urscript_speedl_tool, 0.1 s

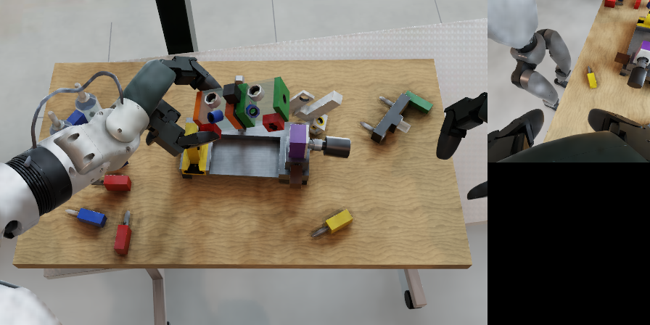R 224 556 275, -59 74 -33, -35 13 93, 48, tips -28 48 125, -27 103 123, -53 37 50. L -53 566 364, 91 41 -6, 6 0 100, 53, tips 22 49 121, 24 111 119, 49 35 46. Camera 803, -3 89 46, 100 3 0

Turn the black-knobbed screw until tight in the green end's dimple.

speedl(in_tool([0.000, 0.000, 0.000, 0.00, 0.00, 0.00]), a=5) # right
rq_move(112) # right
set_thumb([0.000, 0.000, 0.000]) # right
set_index([0.000, 0.000, 0.000]) # right
set_middle([0.000, 0.000, 0.000]) # right
speedl(in_tool([0.040, -0.002, 0.022, 0.00, 0.30, 0.02]), a=5) # left
rq_move(233) # left
set_thumb([0.000, 0.000, 0.000]) # left
set_index([0.000, 0.000, 0.000]) # left
set_middle([0.000, 0.000, 0.000]) # left
